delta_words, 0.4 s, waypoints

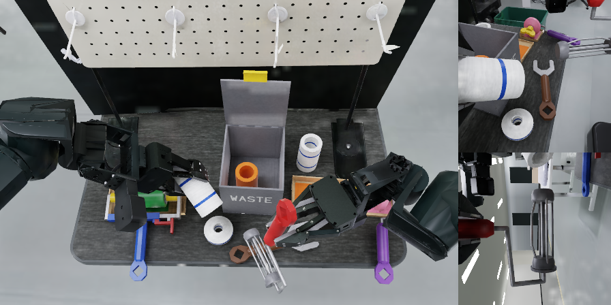R 48 613 219, -91 13 -39, 40 0 -92, 22. L -106 678 347, 67 73 8, -72 68 -17, 50. Camera 865, -5 85 52, 100 5 0

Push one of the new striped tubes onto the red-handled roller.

R left 15 down 3 near 17 tipaway 17 ccw 15 tipright 4 close 22 L right 19 up 4 near 17 tipnear 9 ccw 3 tipright 7 close 41
